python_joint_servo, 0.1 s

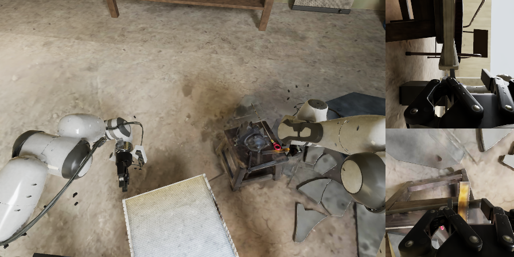R joints 6 36 -5 -109 4 144 -107, 627 -468 25, -1 -1 -100, -97 -24 1, 57. L joints -16 66 9 -79 -34 55 -103, 350 288 52, -96 -27 1, 1 -1 100, 54. Camera 35 -45 978, 58 5 -81, 9 -100 0
right.servo_j([0.105, 0.624, -0.091, -1.900, 0.069, 2.510, -1.863])
right.gripper.move(0.057)
left.servo_j([-0.279, 1.159, 0.163, -1.375, -0.593, 0.962, -1.804])
left.gripper.move(0.054)

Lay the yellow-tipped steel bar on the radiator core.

right.servo_j([0.096, 0.636, -0.080, -1.892, 0.088, 2.523, -1.862])
right.gripper.move(0.017)
left.gripper.move(0.053)
